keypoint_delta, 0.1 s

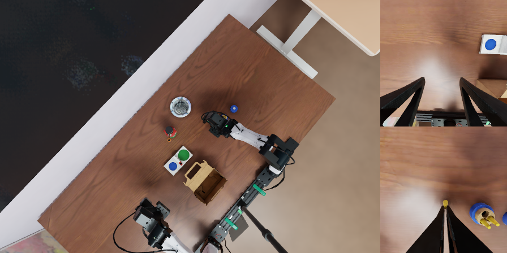R 122 1316 181, -22 96 17, 60 0 80, 6. L -170 1162 -236, -19 97 16, 67 1 74, 61. Camera 1345, -1 99 13, 100 1 0

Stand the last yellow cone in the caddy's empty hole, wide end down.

R502487499499498505494499498 L500500500497500497503500503
